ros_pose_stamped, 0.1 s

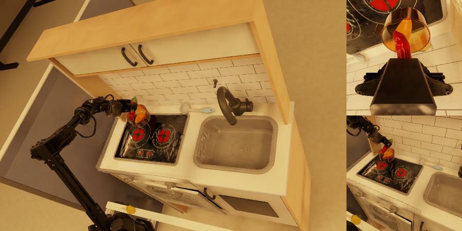R 410 169 157, 52 -24 -82, 43 90 0, 22. Camera 8 -497 813, 41 54 -74, 28 -84 -46
pose: {position: {x: 0.4096, y: 0.1692, z: 0.1572}, orientation: {x: 0.209, y: 0.931, z: -0.066, w: 0.291}}
gripper: {position: 0.0223}

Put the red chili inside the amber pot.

pose: {position: {x: 0.4086, y: 0.1698, z: 0.1480}, orientation: {x: 0.204, y: 0.931, z: -0.066, w: 0.294}}
gripper: {position: 0.0159}
